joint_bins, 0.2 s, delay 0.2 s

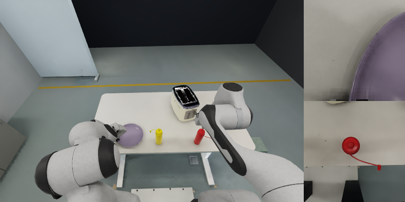R joints 0 -43 1 -143 -1 101 46, 328 -246 313, 1 -3 -100, 0 -100 3, 78. L joints -6 -4 20 -155 -41 150 65, 400 324 34, 16 -32 -93, 47 -81 36, 7. Camera -83 61 961, 68 2 -74, 0 -100 -2

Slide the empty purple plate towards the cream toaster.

128 128 128 128 128 128 128 255 122 133 122 133 123 131 120 0
